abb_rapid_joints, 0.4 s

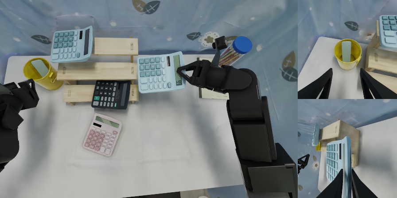R joints -24 26 14 -102 -72 -29 67, 492 -181 246, 51 62 -59, 5 -71 -70, 14. L joints 26 -45 -45 105 48 52 -37, 500 307 194, 81 13 -57, 16 -99 1, 49. Camera 296 -26 663, 26 -10 -96, -9 -99 8
T_ROB_R: MoveAbsJ [-24.3,26.5,14.5,-101.8,-72.0,-29.3,66.8], vmax, fine, tool0;
T_ROB_R: g_MoveTo 13.6;
T_ROB_L: MoveAbsJ [25.5,-44.8,-45.3,105.3,47.8,52.3,-36.8], vmax, fine, tool0;
T_ROB_L: g_MoveTo 49.0;

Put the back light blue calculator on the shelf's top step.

T_ROB_R: MoveAbsJ [-32.9,20.0,19.5,-93.2,-69.3,-32.1,66.0], vmax, fine, tool0;
T_ROB_R: g_MoveTo 0.0;
T_ROB_L: g_MoveTo 50.3;
